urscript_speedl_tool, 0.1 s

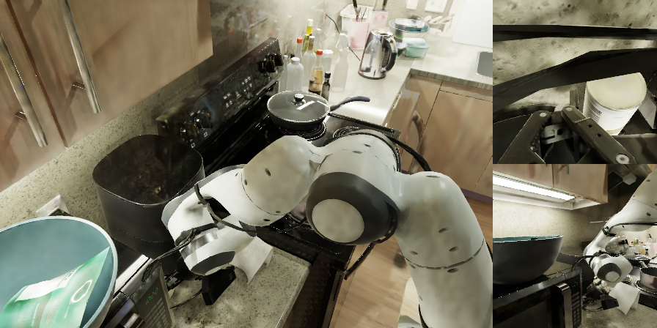R -228 893 546, -67 74 -2, -41 -40 -82, 63. Camera 923, 0 64 77, 100 0 0

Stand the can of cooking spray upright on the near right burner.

speedl(in_tool([0.000, 0.000, 0.000, 0.00, 0.00, 0.00]), a=5)
rq_move(191)
